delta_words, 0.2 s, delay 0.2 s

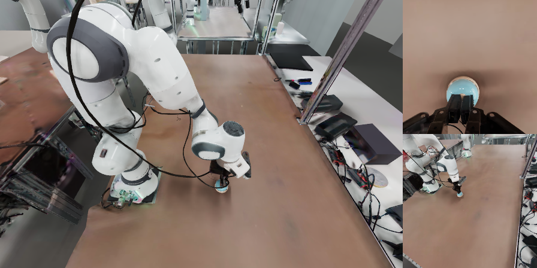R 101 726 377, 0 100 0, -10 0 -100, 0. Camera 776, 0 72 69, 100 0 0

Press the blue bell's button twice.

R right 1 up 12 away 1 tipaway 0 open 36
